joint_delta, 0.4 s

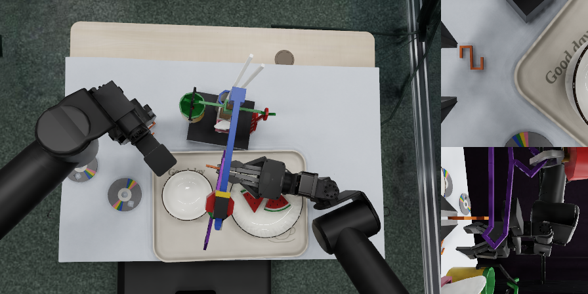R joints 1 -27 35 -69 -24 -36 55, 292 -50 141, 20 98 -4, 98 -20 -4, 3. L joints -32 32 -58 -83 -51 -7 -77, 387 143 59, -1 1 -100, -65 76 2, 56. Camera 298 16 867, 6 -8 -100, 1 -100 8

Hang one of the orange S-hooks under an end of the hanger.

R518471496434498531475497 L499500501498501500498501
